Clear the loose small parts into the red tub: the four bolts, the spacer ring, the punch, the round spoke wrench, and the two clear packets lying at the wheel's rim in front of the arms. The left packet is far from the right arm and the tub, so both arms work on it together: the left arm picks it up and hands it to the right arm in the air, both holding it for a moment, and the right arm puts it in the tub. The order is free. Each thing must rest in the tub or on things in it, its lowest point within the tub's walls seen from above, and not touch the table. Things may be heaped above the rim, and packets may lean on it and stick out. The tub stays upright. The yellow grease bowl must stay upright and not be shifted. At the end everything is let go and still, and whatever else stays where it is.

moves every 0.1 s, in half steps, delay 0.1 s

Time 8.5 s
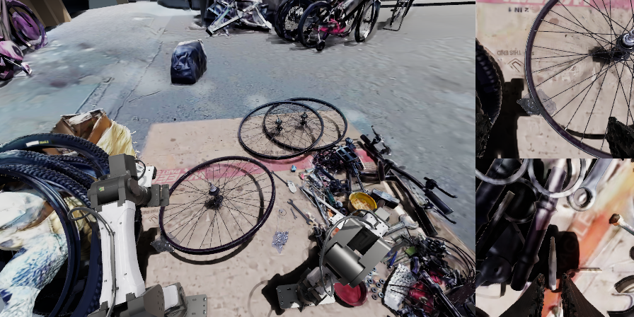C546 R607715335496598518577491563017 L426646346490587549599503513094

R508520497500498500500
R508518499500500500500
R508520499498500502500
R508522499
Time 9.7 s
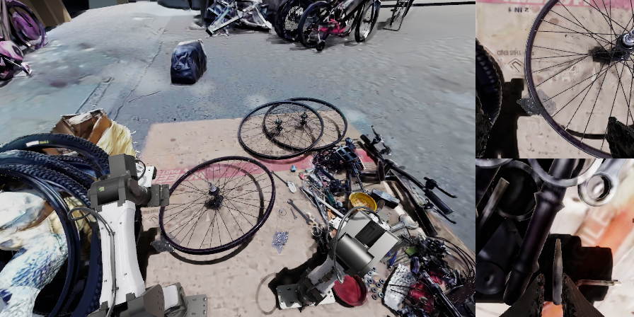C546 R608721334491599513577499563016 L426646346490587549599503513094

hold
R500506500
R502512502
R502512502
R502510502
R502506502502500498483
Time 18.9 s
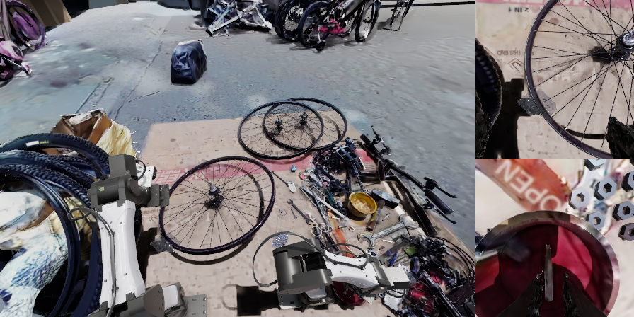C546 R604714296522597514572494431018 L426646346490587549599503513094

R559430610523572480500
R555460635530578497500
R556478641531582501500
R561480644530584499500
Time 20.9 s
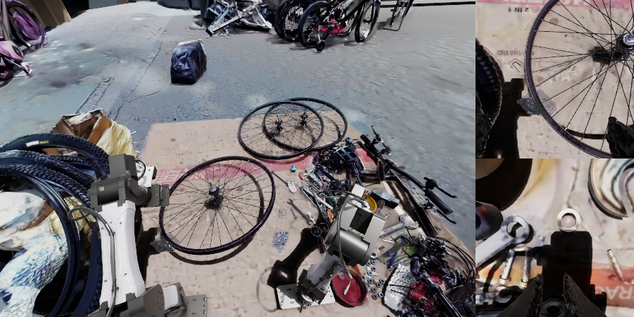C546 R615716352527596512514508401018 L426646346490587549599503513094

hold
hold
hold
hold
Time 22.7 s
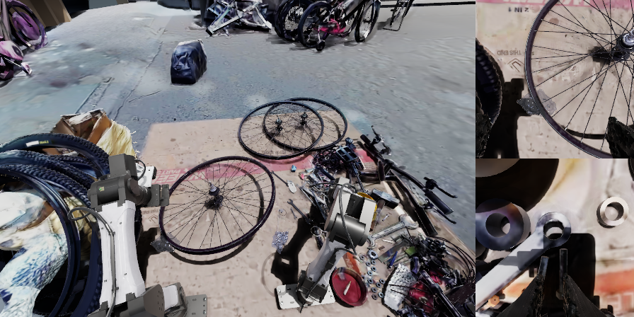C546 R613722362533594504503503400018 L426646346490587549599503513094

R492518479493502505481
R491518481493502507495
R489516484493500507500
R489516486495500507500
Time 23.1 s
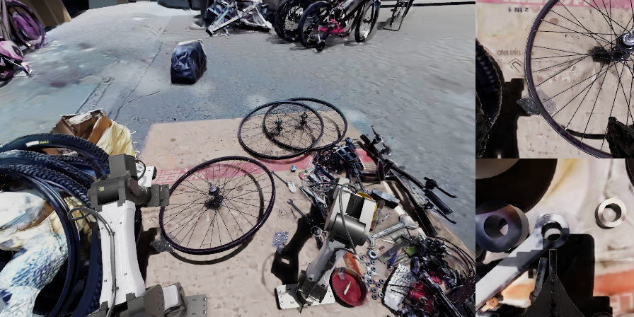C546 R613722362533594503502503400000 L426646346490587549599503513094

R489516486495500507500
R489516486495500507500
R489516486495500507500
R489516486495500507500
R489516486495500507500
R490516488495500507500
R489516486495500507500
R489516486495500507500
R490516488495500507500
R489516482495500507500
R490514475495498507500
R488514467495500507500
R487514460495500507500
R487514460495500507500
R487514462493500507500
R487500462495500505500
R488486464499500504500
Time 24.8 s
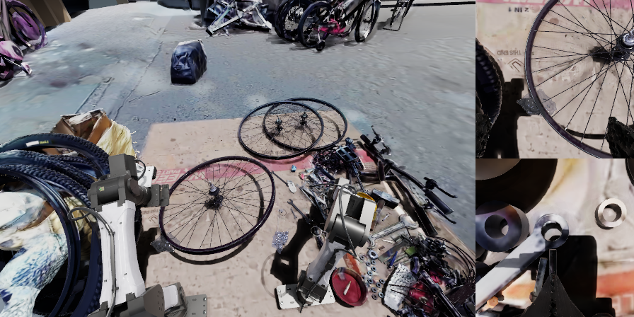C546 R613722362534594505502505400000 L426646346490587549599503513094

R488474464502500502500
R488464466504498501500
R492464475506498499518
R495466485506498499518
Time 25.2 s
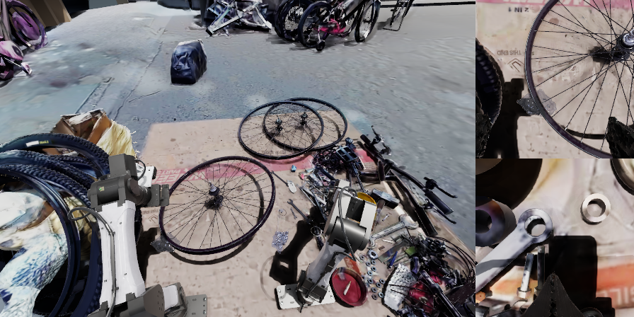C546 R613721359535594505502505400002 L426646346490587549599503513094

R496476487502498502513
R493482485
R493482485
R493482485
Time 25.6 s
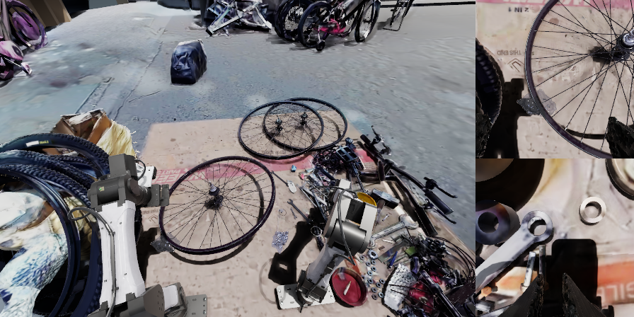C546 R613719359535593507502507400017 L426646346490587549599503513094

R494484487
R494490491
R495498495
R497504496
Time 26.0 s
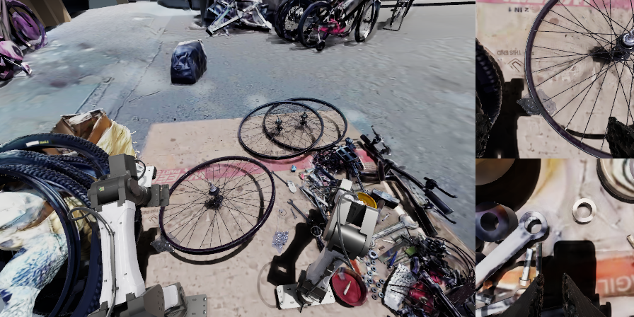C546 R612717358535593508502507400017 L426646346490587549599503513094

hold
hold
hold
hold
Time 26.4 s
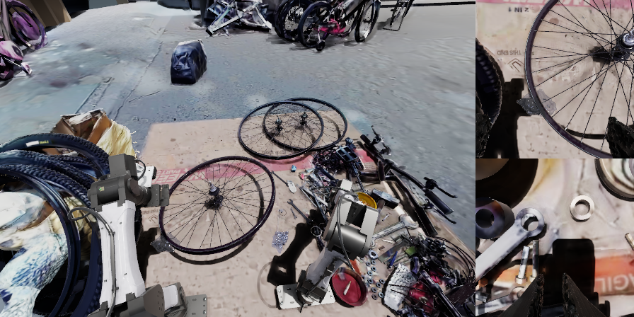C546 R612717357534594507502507400017 L426646346490587549599503513094

R501506508498504502500
R502510514495506507500
R506512523495506507500
R512514536497506505500
R509514529499506504500
R505510519500506502500
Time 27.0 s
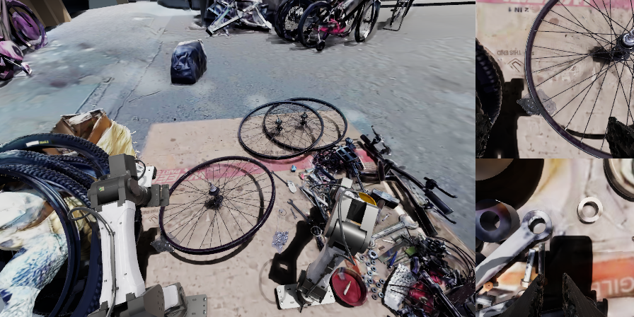C546 R613718359532595505502505400017 L426646346490587549599503513094

R502508514
R502506514
R502506514
R502506514
R502506512
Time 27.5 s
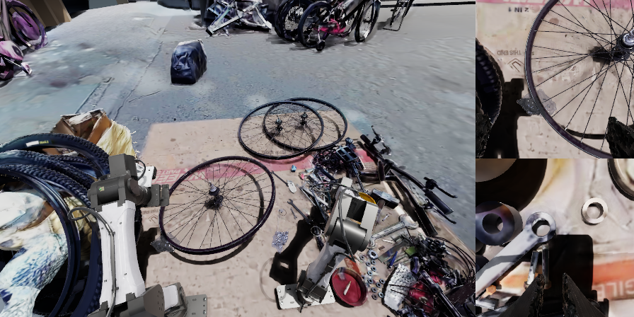C546 R613718360531595505501505400017 L426646346490587549599503513094

R501504508
R501502504
hold
hold
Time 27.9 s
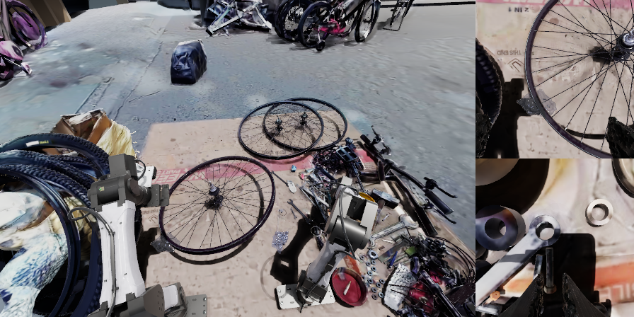C546 R613719361531595504499505400017 L426646346490587549599503513094

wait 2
R500510500496500503500
R498520500494500503500
R498526498492500503500
R495528497492500503500
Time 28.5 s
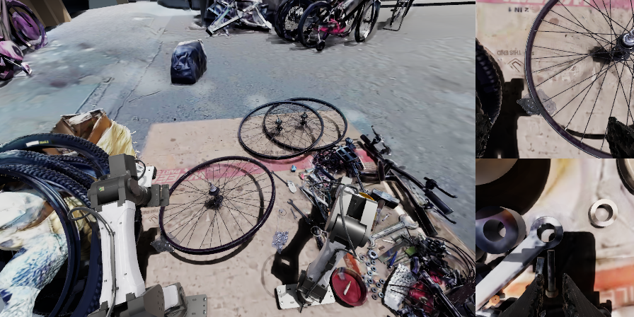C546 R614721361530595503499503400017 L426646346490587549599503513094

R498516498
R498506502
hold
hold
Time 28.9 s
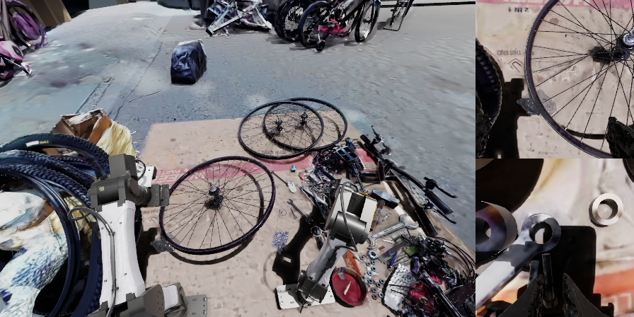C546 R613724361529596500498501400017 L426646346490587549599503513094

R498500500500498500482
R498500502500498500482
R498502500500498500495
R498502500500498500495
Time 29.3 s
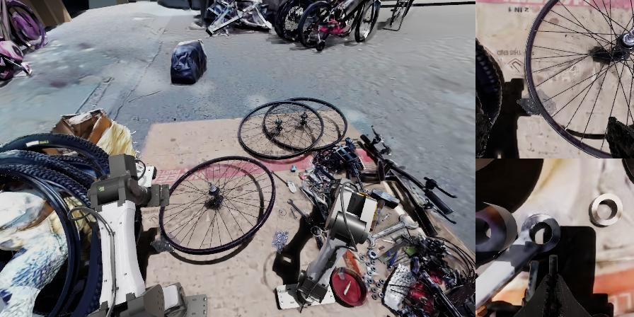C546 R613723361529596500498500400005 L426646346490587549599503513094

R498502502500498500495
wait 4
R501482504506498497495
R501462506511498494496
R500416490522496486496
R498370476533496478495
R498370425526496475496
R499398387514500477495
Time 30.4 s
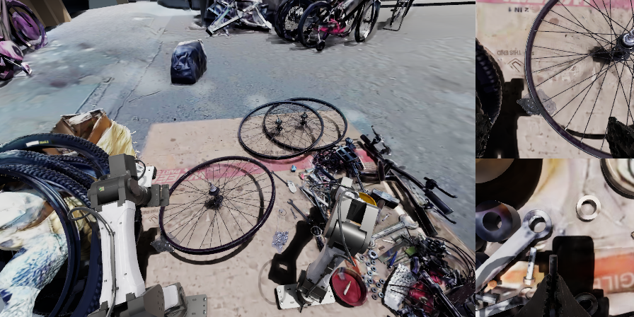C546 R612713358534594509500509400005 L426646346490587549599503513094

R496456343495500485495
R496490318484502489496
R490500311480498491495
R487496318482494491496
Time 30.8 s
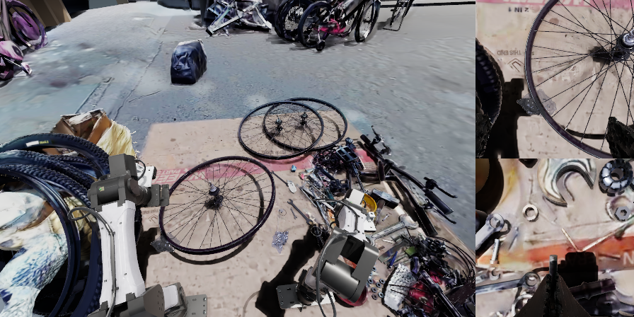C546 R610705337540591512500513401005 L426646346490587549599503513094

R489494325486494488495
R486496334490494488495
R482516357491498495495
R480532380492500503495
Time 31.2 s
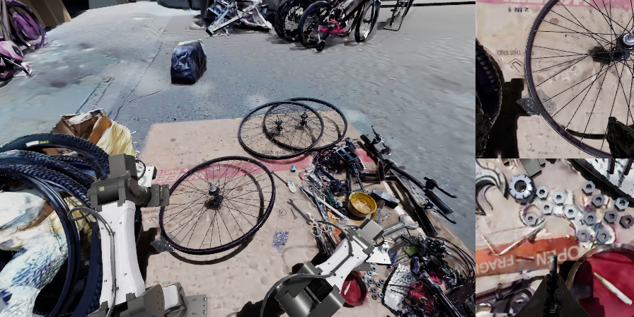C546 R609703308547588505494509401005 L426646346490587549599503513094

R472562418491498520496
R466580443491498532496
R464574470495494531495
R470562479498498525496
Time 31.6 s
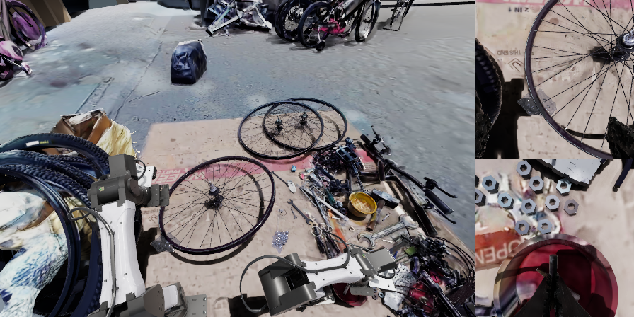C546 R605712293536593498488502401005 L426646346490587549599503513094

R488532488501498508495
R501512496
R510502500503498493496
R510502500503500493496
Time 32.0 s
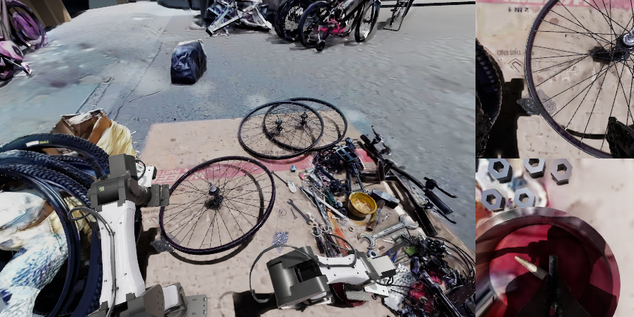C546 R601718291526597496489499401005 L426646346490587549599503513094

R510502498503500493496
R510500500503500491496
R508500499503500493496
R506500499
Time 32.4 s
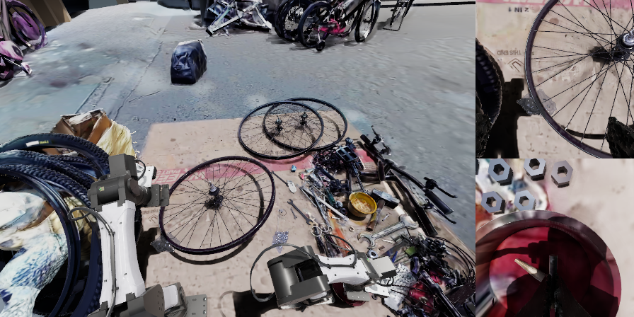C546 R602718291526596496489499401005 L426646346490587549599503513094

R506498499
hold
hold
hold
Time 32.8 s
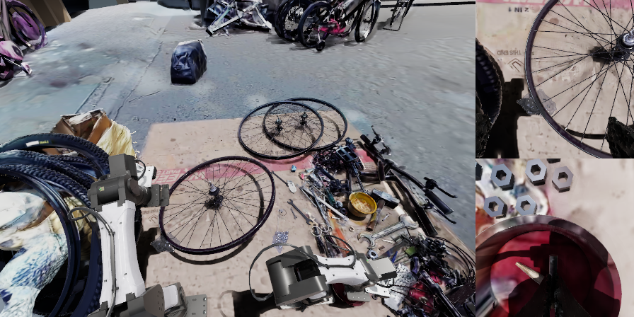C546 R603718291528596497489501401005 L426646346490587549599503513094

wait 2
R498500500500500500514
R498500500500500500512
R498500500500500500508
hold
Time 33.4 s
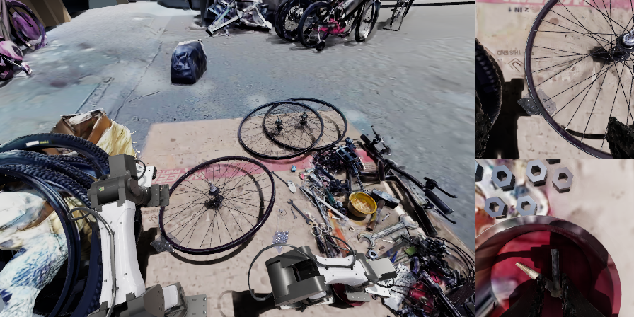C546 R603718291529596498489501401016 L426646346490587549599503513094

hold
hold
R504484499499508494500
R510468498500516486500
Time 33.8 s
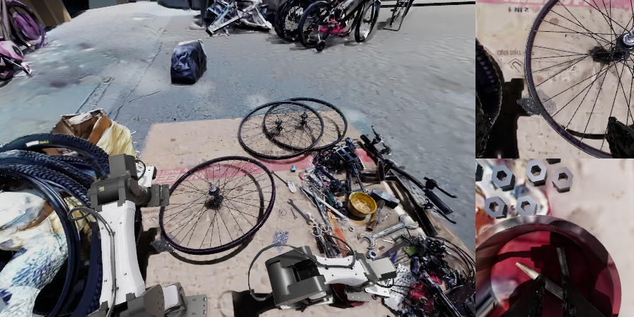C546 R603718291529596498489501401016 L426646346490587549599503513094

R527436526507520468500
R541408550511520456500
R540418595515514467500
R539436623517510481500
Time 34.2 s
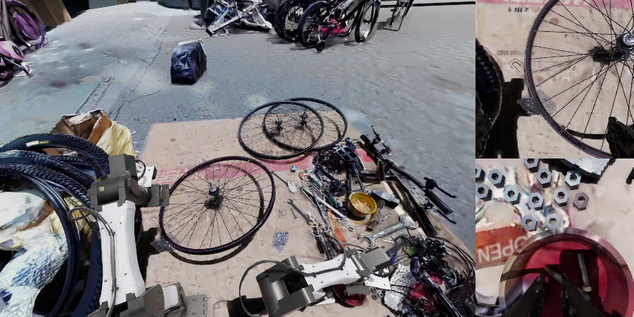C546 R606710298544590503489509401016 L426646346490587549599503513094

R530464643515508495500
R529482647514508500500
R534480654515508495500
R537474660519506493500
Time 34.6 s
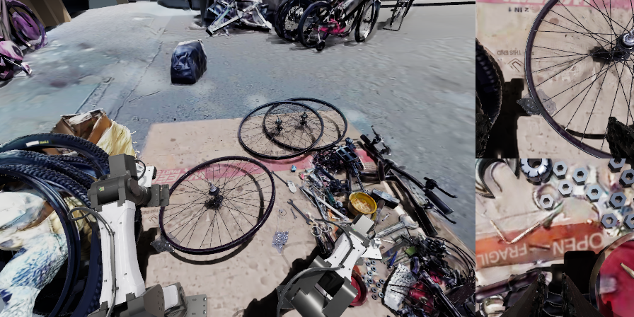C546 R606709321539591510496512401016 L426646346490587549599503513094

R538472666521504490500
R535476671521502492500
R531490661517500495500
R526502652514500498500
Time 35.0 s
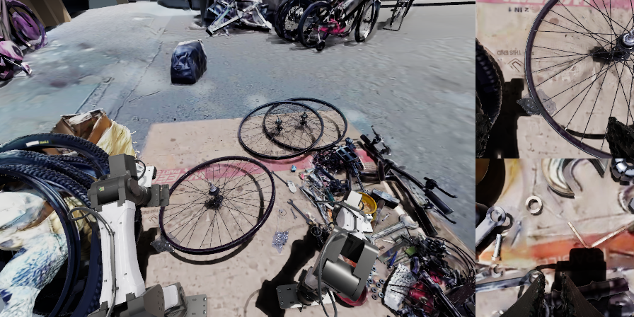C546 R609708345537591517500519402016 L426646346490587549599503513094

R519528614502500502500
R515550587491502506500
R511550553489504506500
R508542533490504504500
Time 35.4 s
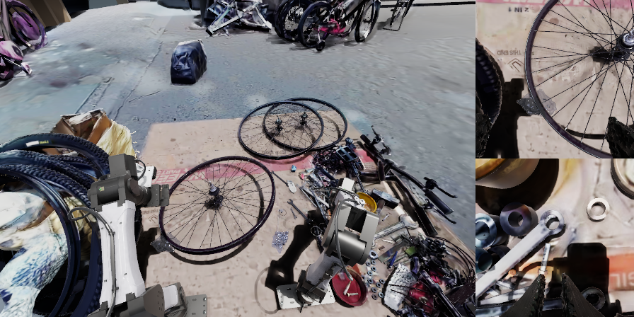C546 R612714361534593517502517401016 L426646346490587549599503513094

R503518520
R503504520
R506498521
R505498519
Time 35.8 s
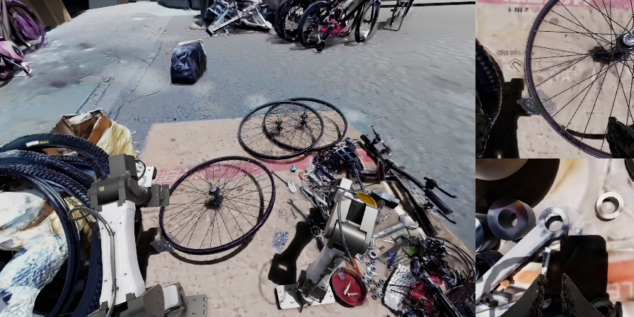C546 R612718362532594513501514401016 L426646346490587549599503513094

R505498519
R505498519
R503500516
R503500506
hold
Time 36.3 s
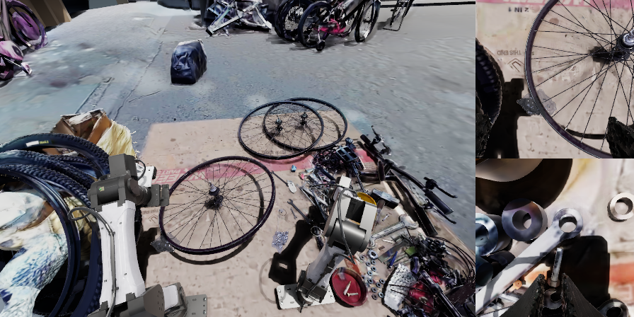C546 R612718365532594514501515401016 L426646346490587549599503513094

R506500497
R504500497
R503500495
hold
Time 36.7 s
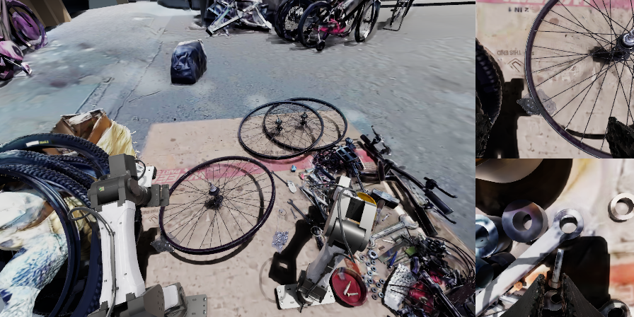C546 R612718365533593514500515401016 L426646346490587549599503513094

hold
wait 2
R500508498496500503500
R498518498494500503500
R498526498492500503500
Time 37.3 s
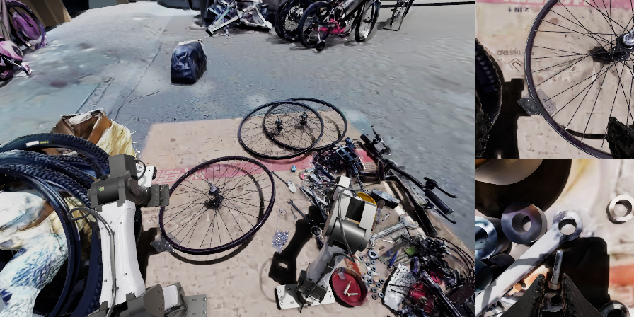C546 R613718365534593513500514401016 L426646346490587549599503513094

R497530496491500506500
R498526498493500505500
R498522500492500503500
R497514496
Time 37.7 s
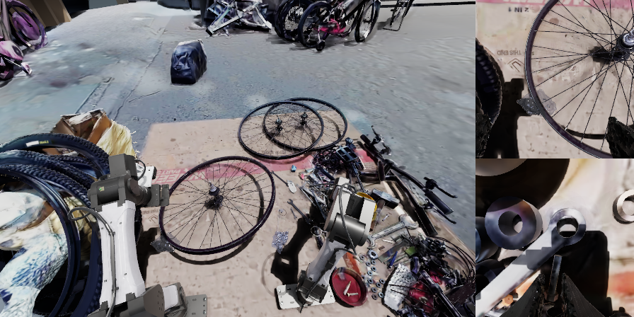C546 R613723365532594509500510400016 L426646346490587549599503513094

R497508496
R495506495
R495506495
R495506495
R495506495
R495506497
R497506496
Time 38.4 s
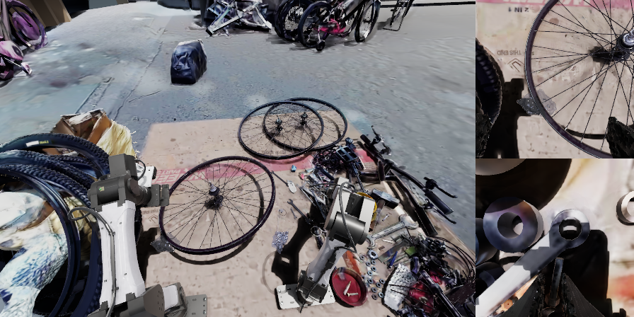C546 R613723365532594509500509400016 L426646346490587549599503513094

R497506496
R495504497
R495504497498500502484
R495506497498500502484
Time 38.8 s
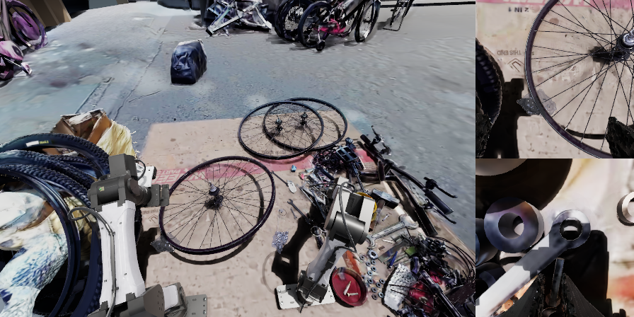C546 R613723365532594508500509400011 L426646346490587549599503513094

R495504497500498502495
R495504497
R495504497
R495504497
R495504497
R495504497
R495504497
R495504495
R495504495
R495504495
R495504495
R494502489
R495498481
R495484481504498501496
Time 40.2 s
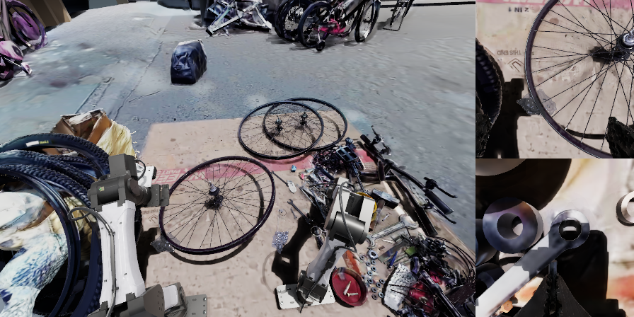C546 R613724365532594508500509400005 L426646346490587549599503513094

R497470484510498498496
R493430481517496491496
R497390480526496484496
R502374449525496480496
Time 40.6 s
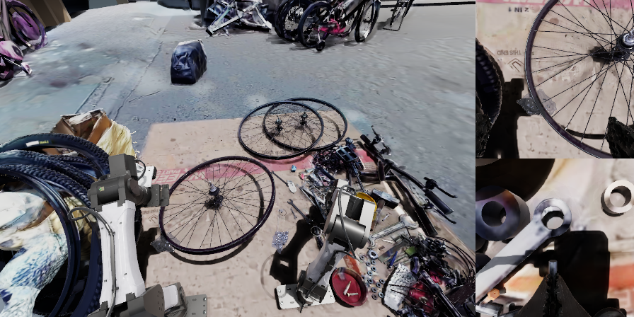C546 R611721362533594511500511401005 L426646346490587549599503513094

R504378414519496479496
R500424368501498484496
R498462342486500488496
R492484335478498492496
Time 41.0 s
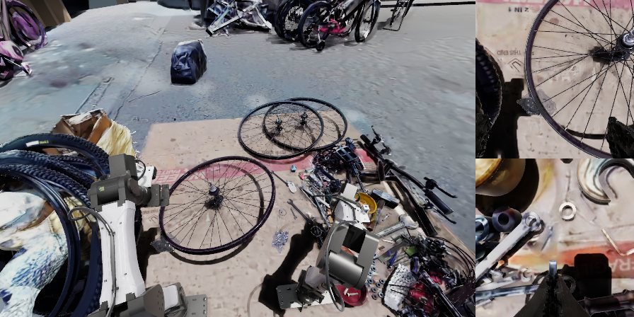C546 R610706349541589520502521402005 L426646346490587549599503513094

R490488335476494492496
R493484339478492492496
R492484343480488491496
R491486351482490491496
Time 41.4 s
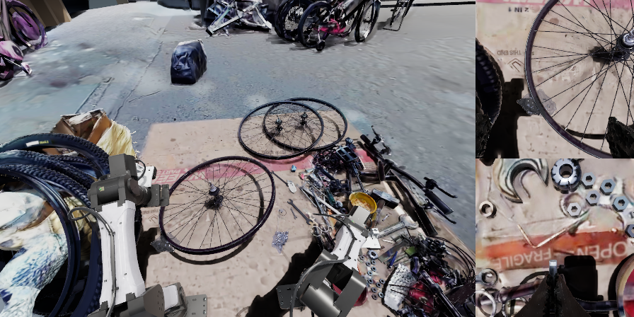C546 R608706322543590511500512401005 L426646346490587549599503513094

R489488360487490492496
R487506385488494500496
R486524405491496508496
R478550439493492519496
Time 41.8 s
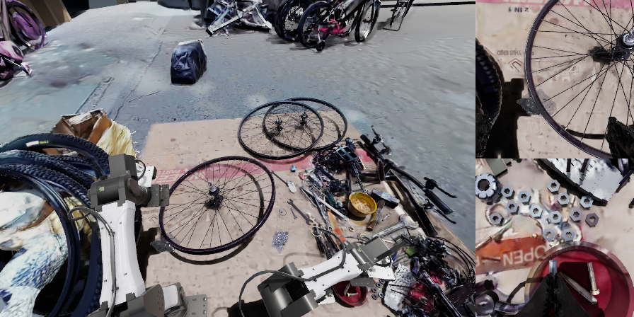C546 R608706298546589502493505400005 L426646346490587549599503513094

R473566458496494527496
R474556480498492525496
R486540488501496518496
R506512497
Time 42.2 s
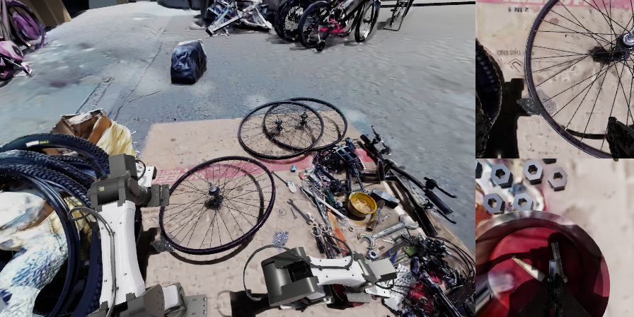C546 R601717289527596497491499400005 L426646346490587549599503513094

R516496501503498491496
R521490505504496487496
R519490503504498487496
R519488503504498487496
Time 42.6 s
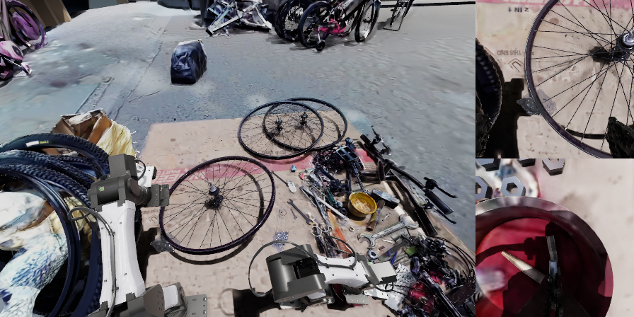C546 R600719289524597496492498400005 L426646346490587549599503513094

R521488503504498487496
R519488503502498489496
R512492502503498491496
R509494503
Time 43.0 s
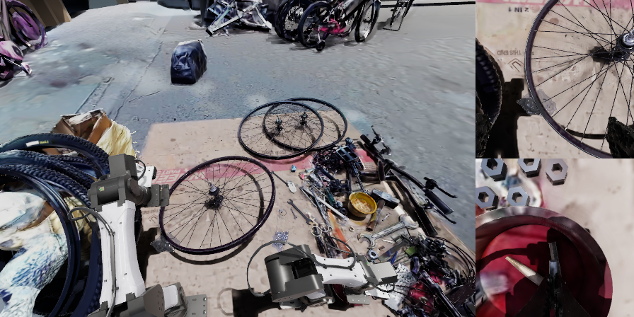C546 R601718289527596498493500400005 L426646346490587549599503513094

R504496501
hold
hold
hold
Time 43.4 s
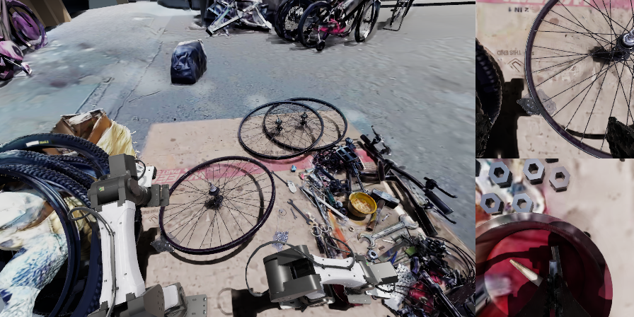C546 R602718289529596499493501400005 L426646346490587549599503513094

R500500500500502502514
R500500500500502502514
R500500498500502502510
R500500500
hold
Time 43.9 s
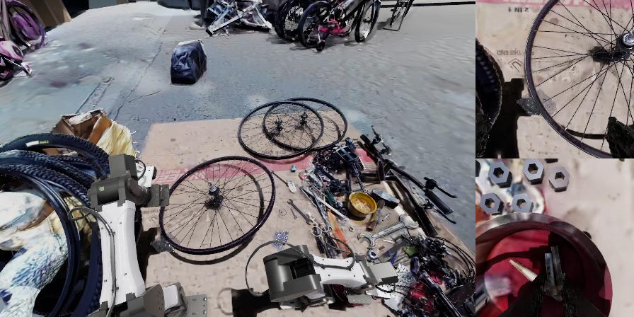C546 R602718289529596499493501400017 L426646346490587549599503513094

hold
R512480502500502490500
R525460504501506480500
R560424530506500463500
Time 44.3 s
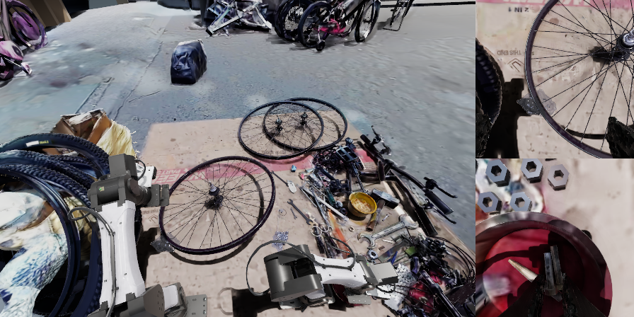C546 R602718289529596499493501400017 L426646346490587549599503513094

R591394556510492452500
R613412590508478466500
R624440609505470483500
R623476617500464502500
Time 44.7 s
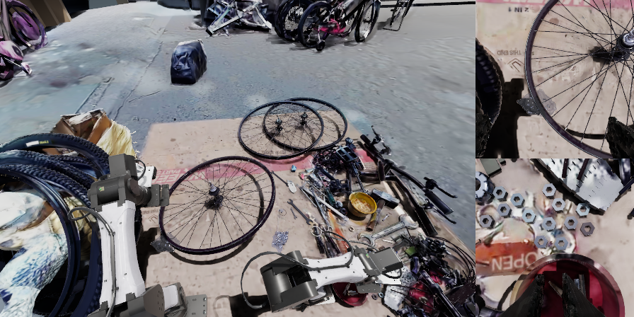C546 R614706299544590507503506400017 L426646346490587549599503513094

R620492620499464508500
R618484622503460506500
R617480628505456505500
R611486629503454508500
